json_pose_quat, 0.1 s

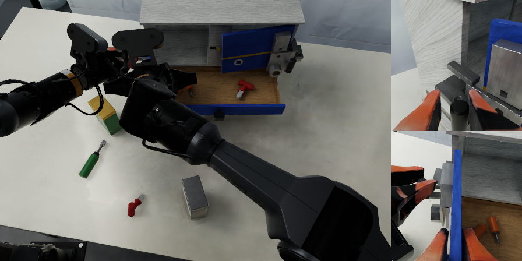R 368 135 240, 74 22 -63, 28 -96 0, 15. L 444 211 201, 82 -49 -30, -52 -85 -2, 24. Camera 6 -3 704, 47 6 -88, 14 -99 1
{"right": {"position": [0.368, 0.135, 0.240], "rotation": [0.061, -0.894, -0.130, -0.424], "gripper": 0.015}, "left": {"position": [0.444, 0.211, 0.201], "rotation": [0.153, 0.776, -0.224, 0.570], "gripper": 0.024}}

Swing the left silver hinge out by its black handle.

{"right": {"position": [0.367, 0.135, 0.239], "rotation": [0.062, -0.895, -0.130, -0.423], "gripper": 0.034}, "left": {"rotation": [0.153, 0.776, -0.223, 0.570], "gripper": 0.023}}
